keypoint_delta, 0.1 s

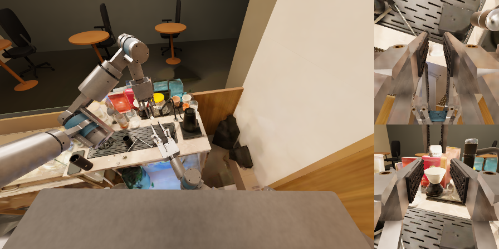R -171 552 436, -49 0 87, 87 0 49, 34. L -202 524 484, 0 100 1, 87 0 49, 18. Base. Camera 781, 0 78 62, 100 0 0

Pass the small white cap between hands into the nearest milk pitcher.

R500500500496501498504501502 L466519509498500490518501502 B500500500
